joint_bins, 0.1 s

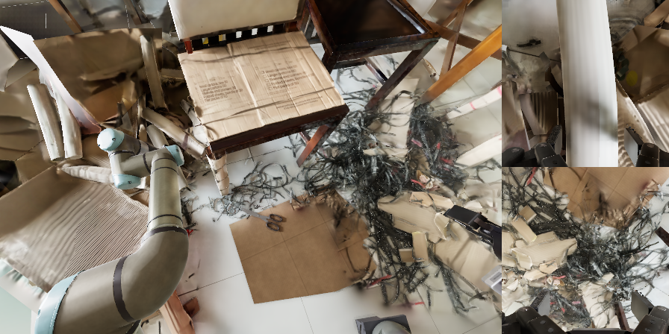R joints 72 -122 115 -109 -102 24, 371 -309 521, 34 -32 -88, 70 72 1, 88. L joints 103 -31 60 -124 -106 -11, 792 512 82, 13 -25 -96, -38 88 -28, 69. Camera 395 207 980, 34 -9 -94, -12 -99 5

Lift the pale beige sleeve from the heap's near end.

129 129 128 128 127 131 255 128 128 128 128 128 128 200
